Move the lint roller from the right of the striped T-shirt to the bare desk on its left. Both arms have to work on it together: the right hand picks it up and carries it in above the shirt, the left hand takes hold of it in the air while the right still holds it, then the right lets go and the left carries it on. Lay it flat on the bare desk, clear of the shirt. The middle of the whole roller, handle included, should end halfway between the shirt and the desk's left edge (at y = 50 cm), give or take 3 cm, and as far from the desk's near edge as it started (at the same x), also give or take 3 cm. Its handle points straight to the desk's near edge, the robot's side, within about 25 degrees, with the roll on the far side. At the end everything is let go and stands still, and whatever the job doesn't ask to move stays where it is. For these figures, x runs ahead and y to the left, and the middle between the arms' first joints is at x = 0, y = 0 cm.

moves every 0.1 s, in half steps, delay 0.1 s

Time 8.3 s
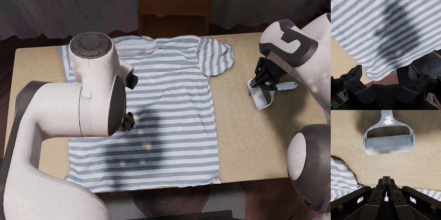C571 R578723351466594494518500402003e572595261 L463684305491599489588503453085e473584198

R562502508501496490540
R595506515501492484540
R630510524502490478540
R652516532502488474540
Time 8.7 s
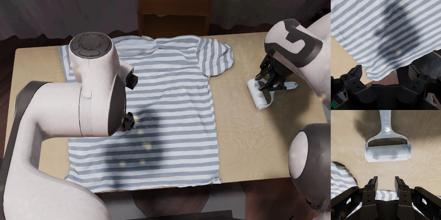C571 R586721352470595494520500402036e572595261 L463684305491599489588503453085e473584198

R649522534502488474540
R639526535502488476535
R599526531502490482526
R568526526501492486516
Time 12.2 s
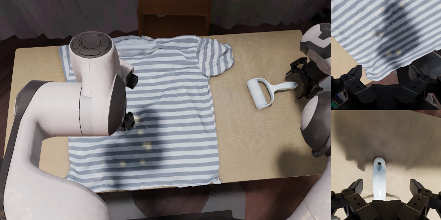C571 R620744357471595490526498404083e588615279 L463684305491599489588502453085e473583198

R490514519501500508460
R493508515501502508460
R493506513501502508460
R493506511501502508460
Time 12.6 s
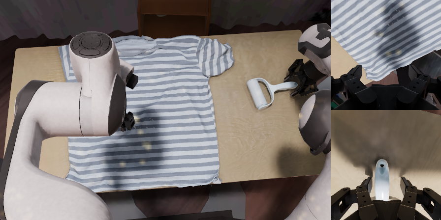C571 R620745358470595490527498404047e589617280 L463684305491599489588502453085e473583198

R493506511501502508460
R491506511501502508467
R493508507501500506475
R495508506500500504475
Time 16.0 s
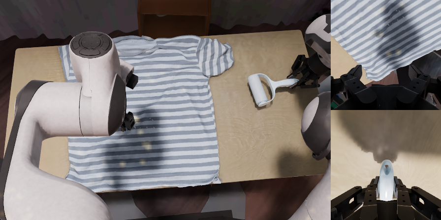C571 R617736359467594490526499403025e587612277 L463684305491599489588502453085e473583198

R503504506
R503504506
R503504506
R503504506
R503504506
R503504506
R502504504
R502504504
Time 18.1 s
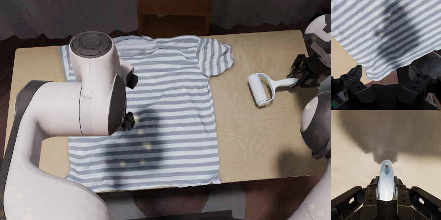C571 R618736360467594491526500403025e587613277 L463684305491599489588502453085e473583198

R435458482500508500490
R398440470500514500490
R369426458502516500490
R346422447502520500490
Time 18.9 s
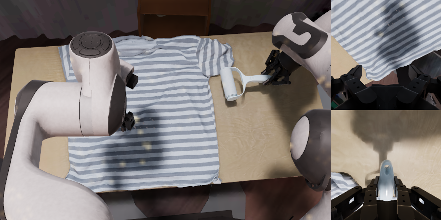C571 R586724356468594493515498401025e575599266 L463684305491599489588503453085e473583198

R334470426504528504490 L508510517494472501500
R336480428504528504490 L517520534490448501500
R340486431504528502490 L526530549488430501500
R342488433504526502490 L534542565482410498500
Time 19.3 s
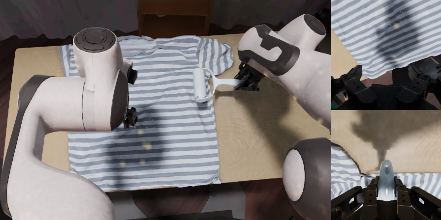C571 R560721350467594497504499400025e568592256 L464685306491599486595504469085e473583202

R343488435504526502490 L541548574480398494500
R345488437504526502490 L546552583479390490500
R347488437502528502490 L546554585479386488500
R351490440502528502490 L548552587479384486500
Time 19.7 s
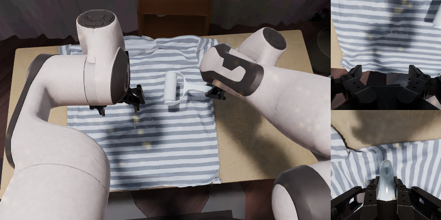C571 R534720344467594501494499400025e562590250 L469690315501597477598503519085e468583217

R355490442502526502490 L548550585479384484500
R370492448504524502490 L548548583482386482500
R384492453502524502490 L544548583486386481500
R413492460502520502490 L537544578490398483500
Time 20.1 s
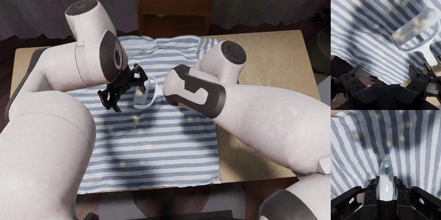C571 R510720337467594505484500401025e556589247 L476696325523594475571501571085e462586231

R437494468502518502490 L530542569494408483500
R470496479502514502490 L521532552497432488500
R491498485502510500490 L514526540499450492500
R507500489502508500490 L506518523500470496500
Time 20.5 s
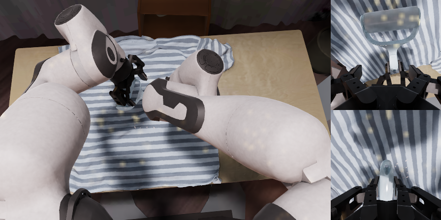C571 R498719334467594507478500402025e553589246 L481700334539591485535501594085e460588237

R511500491502508500490 L501516512500482498500
R511500489500506500490 L499514506502490500500
R511500489 L498514504502494500500
R509498489 L498514504
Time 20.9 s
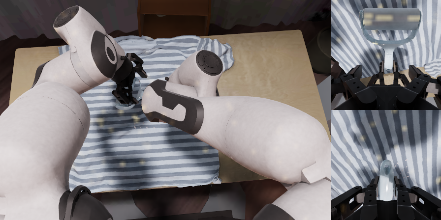C571 R498719334467594508477500403025e553589246 L482701336541590487527501596085e459588238

R507496491 L498514504
R505494494 L498514502
R500492496 L500510500
R500494498 L502506500
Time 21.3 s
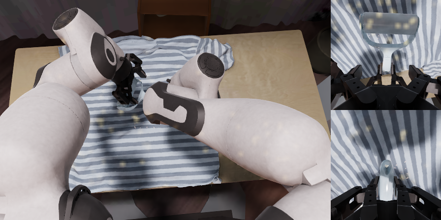C571 R499720332467594508475500403025e553588245 L482702336541590489525501597085e459588238

hold
hold
hold
hold
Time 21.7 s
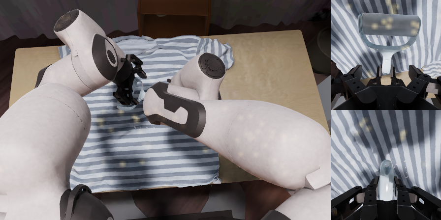C571 R499719332467594509475500403025e554588244 L482703336541590489525501597085e459588238

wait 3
L504508500
L508518501
L518538500
L526558496500502498500
L531566495500504496500
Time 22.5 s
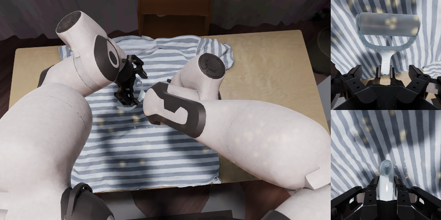C571 R499719332467594509475500403025e554588244 L483705336541591489525500597085e459589239

L531568495
L526558496
L522548500
L518532500502504498460
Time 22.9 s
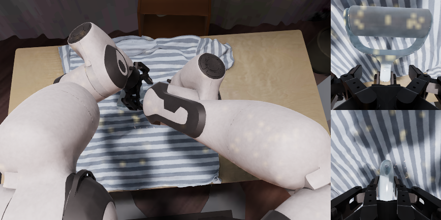C571 R499719332467594509475500403025e554588244 L487714336542590489526500597085e459591243

L514522501502504498460
L510510501502502498460
L506504501502502498460
L506502499502502498460
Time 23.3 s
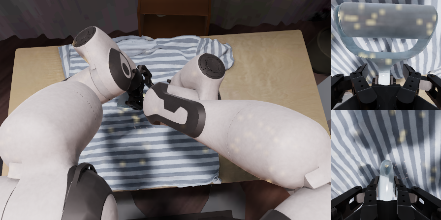C571 R499719332467594508475500403025e553588245 L488717336542590489526500597060e458592246

L504502498502502498460
L504502498500502498460
L504502498500502498463
L502502498500502500472
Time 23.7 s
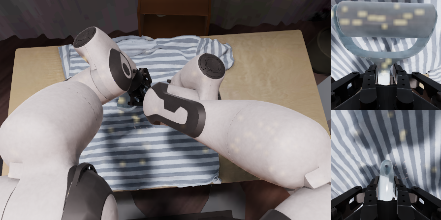C571 R500719332467594508475500403025e553588245 L489718336542590489527499596025e459592246

R494498499 L500500500500500500479
R494496499 L500500500500500500479
R494498499 L500500500500500500479
R494498499
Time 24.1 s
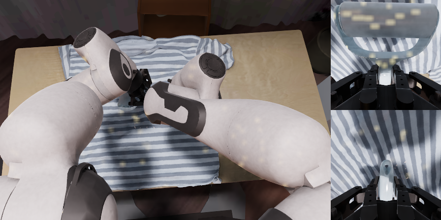C571 R500719332467594509475500403025e553588245 L489718336543590489527499596021e458592246

R494498499
R496498498
R496498498500500500540
R498496498500500500540
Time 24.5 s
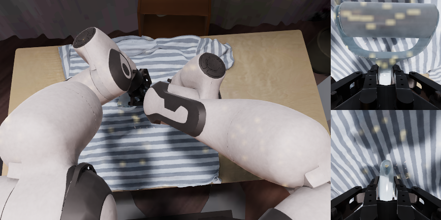C571 R500719333467594509475500403025e553588245 L489718336543590489527499596021e458592246

R509486495500500500540
R525476492500502500540
R551458487500502500540 L488498501500502500490
R574438483500502500532 L484498500
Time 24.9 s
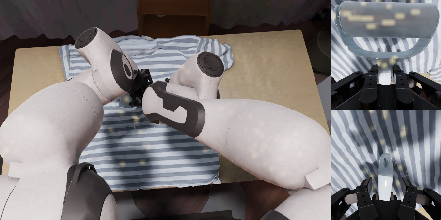C571 R498718332466594508476500403057e554588243 L490718335543590489527499596021e458592246

R599422475502502498523 L456498498500512500490
R615412469502502496514 L430498493500520502490
R620414461503500494505 L389498488498532502490
R619418457503500494500 L357496485496542502490
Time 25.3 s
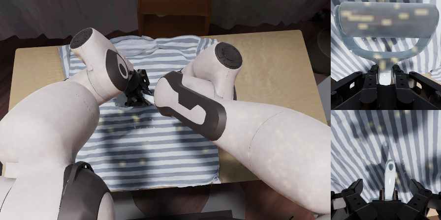C571 R506707332464593508475498403085e558585235 L485718335542590488532498595021e457592246

R602436459503500492500 L333494486496550502490
R588452462503500492500 L320494487496554502490
R567476468503500492500 L318496487496558502490
R553494473501500492500 L320496487496558502490
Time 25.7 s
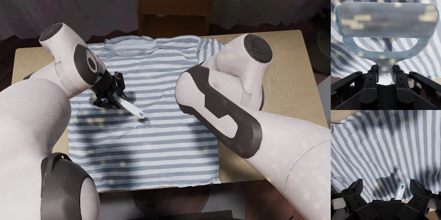C571 R516695329464593509475499403085e563583223 L461718332537590479554498584021e451594247

R542508478501500492500 L322500487494560501490
R538514481501500492500 L320502489494560501490
R538514485501500492500 L318514489494560503490
R537512487501500492500 L316524489494558503490
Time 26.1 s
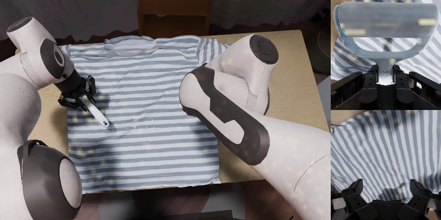C571 R518694328464593508475499403085e564582220 L435719329529591470576498565021e444597250

R533508489501500494500 L316538487494558503490
R523502494 L314548487494558501490
R510498497 L318556487494556501490
R502498498 L322558487492554503490
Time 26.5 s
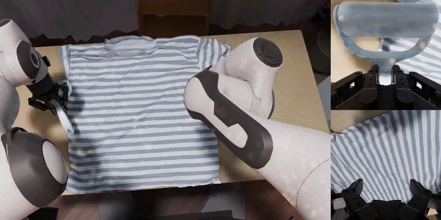C571 R522695326467594508475500403085e565582219 L409725326518591464592498540021e437603255

L342558489494548503490
L360558495494542503490
R498502502 L394554500496532504490
R498502502 L419548504495522506490
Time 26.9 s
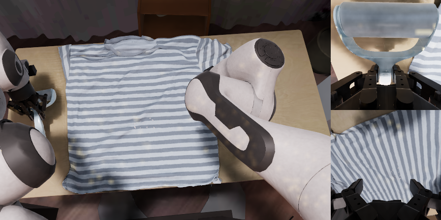C571 R523695326467594509475500403085e565582218 L387734324509591459598498518021e430611260

R498502502 L447538507497514506490
R498502502 L463530507497508506490
R498502502 L471518505497506506490
R498502502 L474510504497504506490
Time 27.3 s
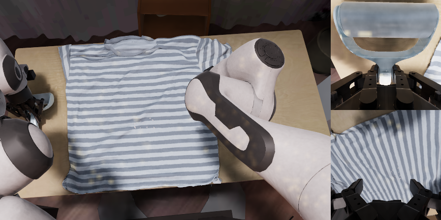C571 R523695326467594509475500403085e565582218 L382742324507591459599497512021e427617263

R498502502 L474502502495504508490
R498502502 L474498502495504508490
R498502502 L474498502495504508490
R498502502 L476498502497504508490
R498502502 L476498500497502508490
R498502502 L476498500497502508490
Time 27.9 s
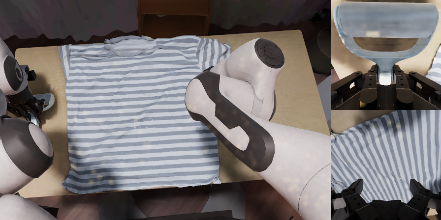C571 R523695326467594509475500403085e565582218 L382743324507591459599498511021e426618263

R498502502 L480498500497502506490
R498500504 L486498501
R498500504 L494496501
R498498504
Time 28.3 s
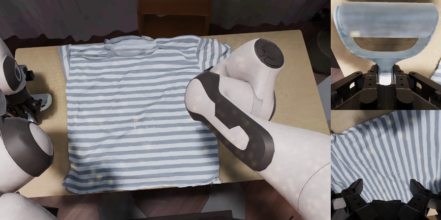C571 R523695326467594508475500403085e565582218 L379743324504591458600500510021e426618264

R498498504 L502496498
R498498504 L504498496
R498498504 L502498496
R498498504 L502498496
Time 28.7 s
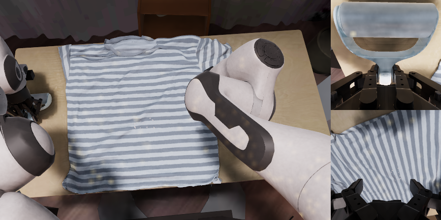C571 R522695326467594508475500403085e565582218 L379743325503591458600501509021e426618264

R498500502 L502498496
R498500502 L502498496
L502498498
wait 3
L502496500500498500540
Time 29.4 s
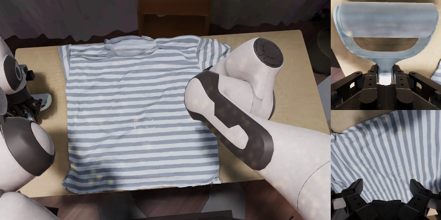C571 R522695326467594508475500403085e565582219 L379743324503590458600501509021e426618264

L502496500500498500540
L502484502502500500540
L501472506504500500540
L501450508508500501540
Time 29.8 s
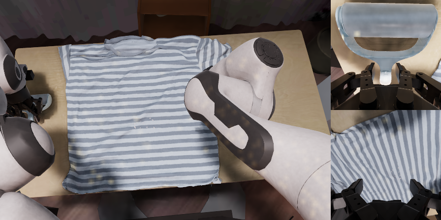C571 R522695326467594508475500403085e565582219 L379742325503591458600501510043e426618264

L503428512510500499538
L505408513514500499530
L509394513516500498521
L515394511516500496513
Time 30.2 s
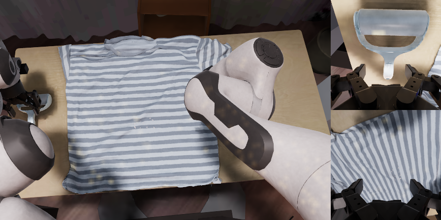C571 R522695326467594508475500403085e565582219 L377733328501592462599503510076e428614262

L519400508517502494500
L520426500515502493500
L520450496511502493500
L521478490507502493500
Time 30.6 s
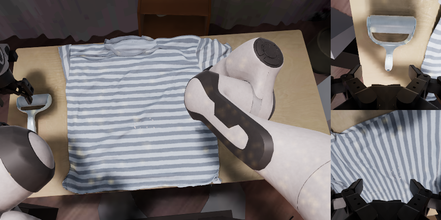C571 R522695326467594508475500403085e565582219 L376718331499595468599504511085e431608257

L519496488505502490500
L519504490505502490500
L517506490505502490500
L515504491505504492500
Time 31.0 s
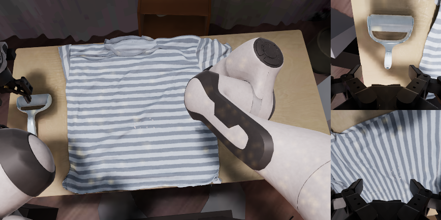C571 R522695326467594508475500403085e565582219 L377716331500595468599504511085e432606256

L515502493505504492500
L511502495505502494500
L506500497
hold
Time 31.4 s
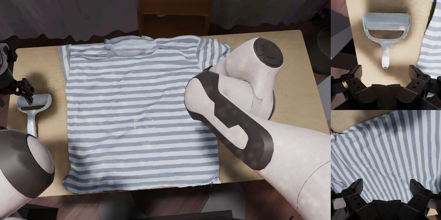C571 R522695326467594508475500403085e565582219 L378717329502595469599501510085e432605255

hold
hold
hold
hold
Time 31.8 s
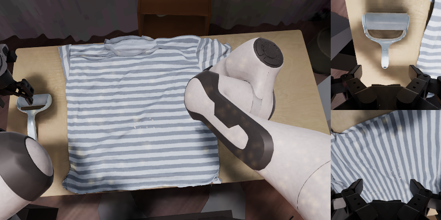C571 R522695326467594508475500403085e565582219 L379716329503596470599500510085e432604254

hold
hold
hold
hold
